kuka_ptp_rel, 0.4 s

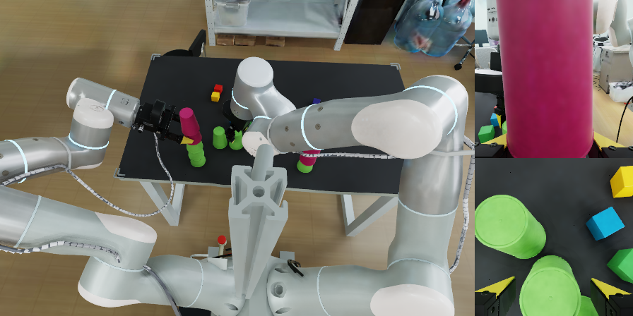R joints 56 -64 -22 109 -21 59 7, 539 91 66, 14 22 -97, 83 -56 -1, 64. L joints 63 -2 -44 136 -22 34 126, 453 240 186, -9 -94 -34, -100 10 1, 60. Camera -90 49 962, 50 3 -86, 6 -100 0

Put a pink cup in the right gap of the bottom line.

R: PTP_REL {A1 1.33, A2 3.52, A3 3.26, A4 -5.75, A5 1.36, A6 -13.08, A7 -2.37}
R: GRIP(64.0)
L: PTP_REL {A1 -0.03, A2 0.00, A3 -0.04, A4 0.07, A5 0.03, A6 -0.11, A7 -0.04}
L: GRIP(47.6)
